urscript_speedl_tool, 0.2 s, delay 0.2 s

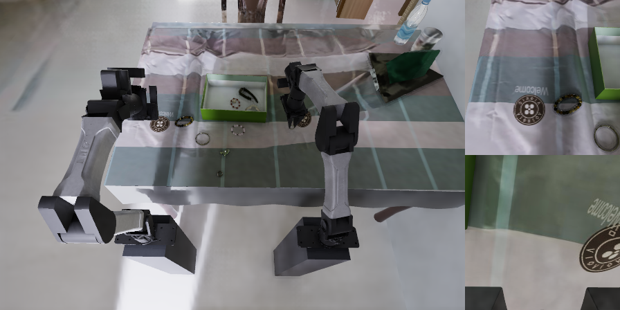R 237 825 599, -1 100 8, 99 0 17, 16. L -286 651 522, 3 66 75, 100 0 -3, 74. Camera 886, 0 87 49, 100 0 0

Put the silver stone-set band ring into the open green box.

speedl(in_tool([0.180, -0.206, -0.030, 0.28, 0.91, 0.02]), a=5) # right
rq_move(255) # right
speedl(in_tool([0.000, 0.000, 0.000, 0.00, 0.00, 0.00]), a=5) # left
rq_move(1) # left
